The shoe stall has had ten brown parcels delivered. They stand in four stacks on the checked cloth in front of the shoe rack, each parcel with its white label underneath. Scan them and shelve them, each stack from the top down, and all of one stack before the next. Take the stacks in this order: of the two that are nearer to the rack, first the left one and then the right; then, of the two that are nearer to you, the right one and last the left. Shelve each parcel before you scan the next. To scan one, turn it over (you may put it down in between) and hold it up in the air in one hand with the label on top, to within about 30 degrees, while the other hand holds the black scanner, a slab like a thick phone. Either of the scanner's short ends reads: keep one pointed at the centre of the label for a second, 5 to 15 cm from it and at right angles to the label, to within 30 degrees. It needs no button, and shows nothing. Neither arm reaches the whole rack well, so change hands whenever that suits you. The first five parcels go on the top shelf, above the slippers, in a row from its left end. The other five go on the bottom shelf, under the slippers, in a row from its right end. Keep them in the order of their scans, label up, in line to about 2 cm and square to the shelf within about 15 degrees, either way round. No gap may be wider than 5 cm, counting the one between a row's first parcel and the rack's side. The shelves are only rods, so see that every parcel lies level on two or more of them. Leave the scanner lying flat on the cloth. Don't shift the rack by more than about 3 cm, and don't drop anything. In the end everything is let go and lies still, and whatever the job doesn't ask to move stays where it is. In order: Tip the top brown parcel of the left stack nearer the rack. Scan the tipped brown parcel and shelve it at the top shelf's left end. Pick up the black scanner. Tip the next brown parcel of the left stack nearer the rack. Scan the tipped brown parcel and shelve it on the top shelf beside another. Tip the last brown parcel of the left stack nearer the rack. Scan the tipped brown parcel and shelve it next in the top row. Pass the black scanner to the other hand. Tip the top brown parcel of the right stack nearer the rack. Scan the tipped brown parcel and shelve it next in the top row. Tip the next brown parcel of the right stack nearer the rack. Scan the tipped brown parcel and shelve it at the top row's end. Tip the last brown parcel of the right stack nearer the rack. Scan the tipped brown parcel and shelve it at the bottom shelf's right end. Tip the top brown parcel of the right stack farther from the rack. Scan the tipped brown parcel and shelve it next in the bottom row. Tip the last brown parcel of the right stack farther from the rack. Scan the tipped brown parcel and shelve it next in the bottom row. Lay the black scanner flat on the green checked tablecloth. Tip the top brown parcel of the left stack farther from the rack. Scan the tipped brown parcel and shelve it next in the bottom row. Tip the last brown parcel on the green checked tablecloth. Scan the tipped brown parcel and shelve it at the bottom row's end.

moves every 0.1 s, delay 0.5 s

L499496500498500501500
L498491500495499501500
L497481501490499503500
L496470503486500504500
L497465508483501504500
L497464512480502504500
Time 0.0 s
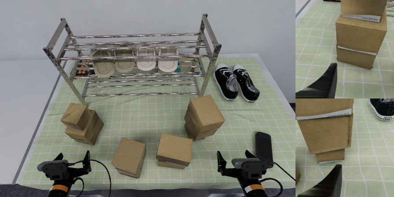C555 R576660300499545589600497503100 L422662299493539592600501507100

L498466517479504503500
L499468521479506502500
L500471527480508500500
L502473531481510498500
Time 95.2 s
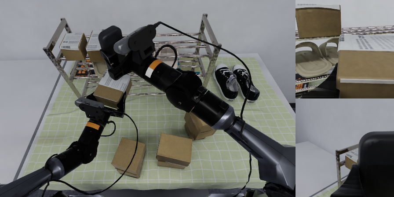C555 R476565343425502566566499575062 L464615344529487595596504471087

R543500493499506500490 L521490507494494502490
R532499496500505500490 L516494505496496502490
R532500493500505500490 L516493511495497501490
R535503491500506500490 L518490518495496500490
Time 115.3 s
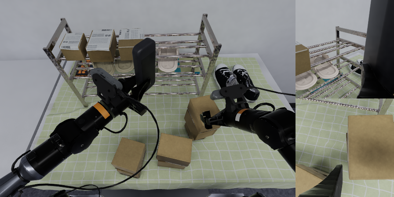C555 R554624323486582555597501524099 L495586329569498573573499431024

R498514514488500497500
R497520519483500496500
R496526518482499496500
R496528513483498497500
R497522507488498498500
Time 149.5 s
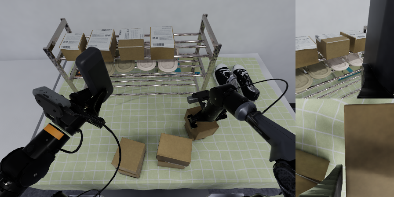C555 R553661331499600502596500528099 L465586320552497585585500448024

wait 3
R500500500500500500495
R500500500500500500495
R500500500500500500495
R500500500500500500495
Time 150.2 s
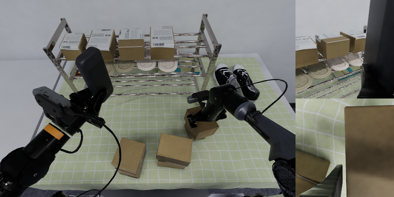C555 R553661332498600502596501528099 L465586320552497585585500448024

R500500500500500500495
R500500500500500500495
R500500500500500500495
R500500500500500500495
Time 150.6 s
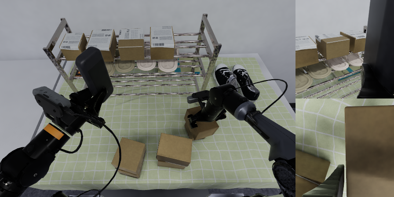C555 R553661332498600502596501528094 L465586320552497585585500448024

R500500500500500500495
R500500500500500500495
R500500500500500500495
R500500500500500500495
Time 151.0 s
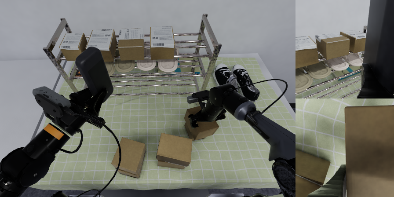C555 R553661332498600502596501528087 L465586320552497585585500448024

R500500500500500500495
R500500500500500500495
R500500500500500500495
R500500500500500500495
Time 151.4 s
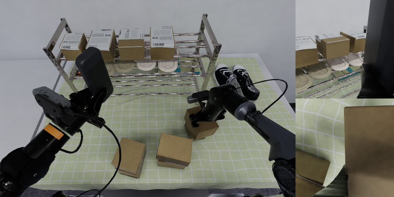C555 R553661332498600502596501528081 L465586320552497585585500448024

R500500500500500500508
R500494500502500501500
R499489501503500501500
R499478502509500503500
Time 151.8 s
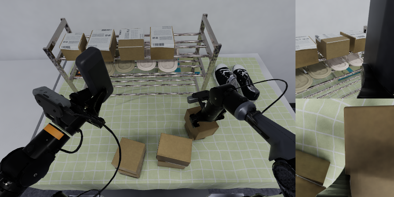C555 R553661332498600502596501528078 L465586320552497585585500448024

R499467502514500504500
R499466503520499506500
R498472504523499507500
R498483506524499507500
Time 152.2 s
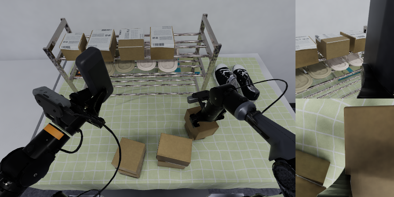C555 R553661332498600502596501528078 L465586320552497585585500448024

R497489507525499508500
R497491508526499508500
R497491509526499508500
R497489510527500508500
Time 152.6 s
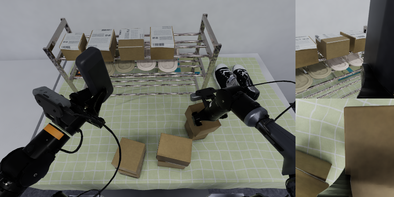C555 R553653332493598519596501529078 L465586320552497585585500448024

R496488510527500509500
R497488511528500508500
R498489512528500508500
R498490512528500508500
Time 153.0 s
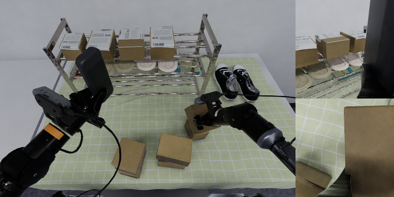C555 R553653332486590542595501530078 L465586320552497585585500448024

R498489512528500508500
R497489510528500509500
R494487507527498510500
R493489506525498509500
